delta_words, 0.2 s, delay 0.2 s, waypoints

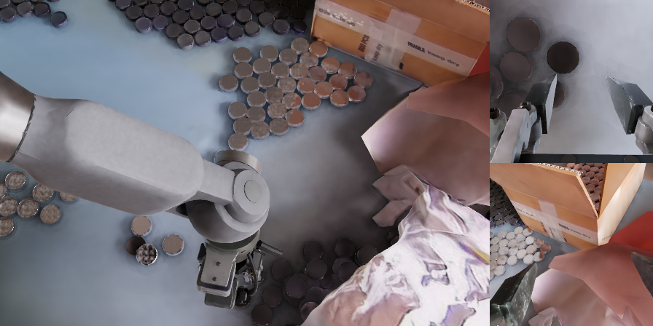R 388 683 392, -15 57 81, 99 3 16, 88. L -23 929 186, 0 99 -12, -98 2 20, 47. Camera 977, 0 92 39, 100 0 0

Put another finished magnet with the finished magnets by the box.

L left 90 up 10 away 60 tipaway 14 cw 11 tipright 5 open 1
